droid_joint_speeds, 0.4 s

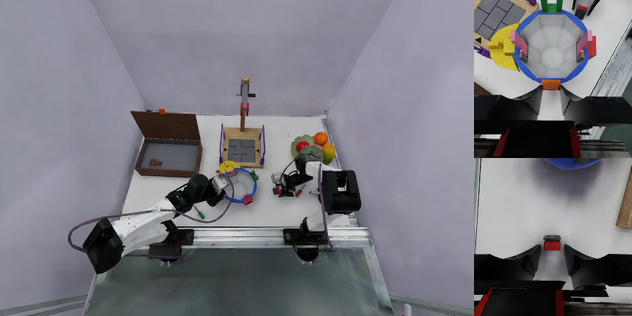R joints 1 95 45 -46 -44 -101, 225 -209 20, -10 69 -72, 99 15 1, 56. L joints -47 56 24 -5 11 9, 179 83 97, 40 -70 -58, -87 -50 0, 40. Camera -132 25 973, 50 -2 -87, -1 -100 2

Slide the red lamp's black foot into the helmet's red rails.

[0.00, 0.00, 0.00, 0.01, 0.00, 0.00, 0.39, 0.00, 0.00, 0.00, 0.00, 0.00, 0.00, 1.00]
